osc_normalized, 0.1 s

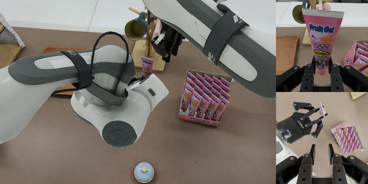R 461 -23 374, 0 1 -100, 81 -58 -1, 30. L 503 36 205, 84 -10 -53, -9 -99 4, 27. Camera 2 2 851, 57 7 -82, 12 -99 -1

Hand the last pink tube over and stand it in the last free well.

[0.000, 0.000, 0.000, 0.000, 0.000, 0.000, 0.31, -0.037, -0.069, 0.017, 0.001, -0.003, -0.032, 1.00]
